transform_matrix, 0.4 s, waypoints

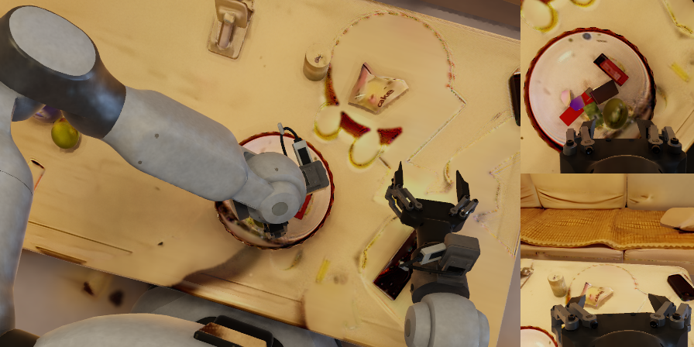R 425 -201 258, 82 15 -55, 16 -99 -2, 90. L 295 24 96, -1 0 -100, -78 -63 1, 61. Camera 158 -9 1266, 17 6 -98, 32 -95 0
right matrix: 0.546 0.165 0.822 0.425 0.076 -0.986 0.147 -0.201 0.835 -0.017 -0.551 0.258; gripper: 0.090
left matrix: 0.626 -0.780 -0.006 0.295 -0.780 -0.626 -0.002 0.024 -0.002 0.006 -1.000 0.096; gripper: 0.061

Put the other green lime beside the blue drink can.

left matrix: 0.626 -0.780 -0.003 0.296 -0.780 -0.626 0.000 0.024 -0.002 0.002 -1.000 0.051; gripper: 0.059
